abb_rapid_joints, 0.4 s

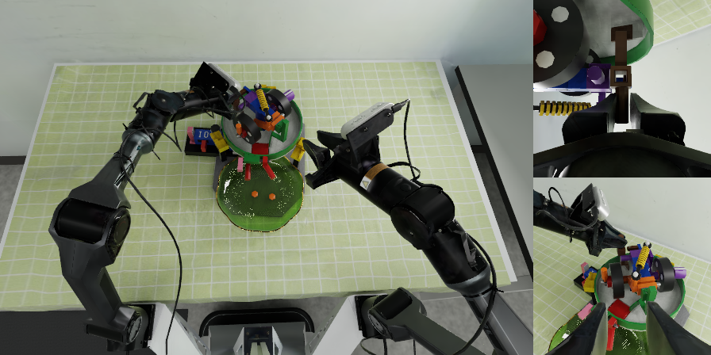R joints 31 59 -66 4 34 -4, 285 -114 376, 75 49 -44, 55 -83 1, 25. L joints -14 114 -95 -61 33 73, 518 45 225, 59 -63 -50, 73 68 -1, 13. Camera -3 1 868, 41 -4 -91, -4 -100 3
T_ROB_R: MoveAbsJ [30.6,59.3,-65.6,3.6,34.4,-4.3], vmax, fine, tool0;
T_ROB_R: g_MoveTo 25.5;
T_ROB_L: MoveAbsJ [-13.8,114.2,-95.1,-61.3,32.6,72.5], vmax, fine, tool0;
T_ROB_L: g_MoveTo 12.7;

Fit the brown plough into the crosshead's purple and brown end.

T_ROB_R: g_MoveTo 26.6;
T_ROB_L: MoveAbsJ [-13.3,115.8,-97.2,-60.6,33.3,71.8], vmax, fine, tool0;
T_ROB_L: g_MoveTo 0.0;
